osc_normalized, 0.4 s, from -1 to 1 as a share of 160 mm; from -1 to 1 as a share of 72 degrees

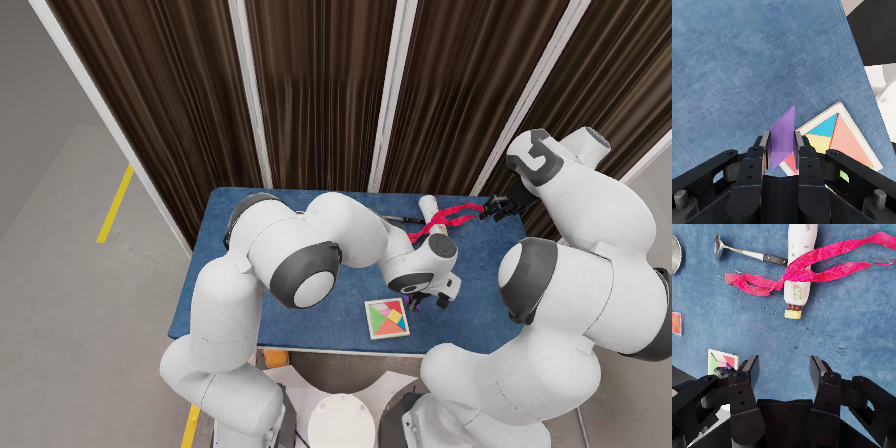R 505 -385 269, 0 35 -94, 28 -90 -33, 50. L 316 -192 71, 0 1 -100, -91 42 1, 22. Camera -127 35 1111, 56 2 -83, 7 -100 2

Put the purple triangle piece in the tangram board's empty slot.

[0.000, 0.000, 0.000, 0.000, 0.000, 0.000, -0.19, 0.002, 0.418, -0.025, 0.000, -0.003, 0.368, 1.00]
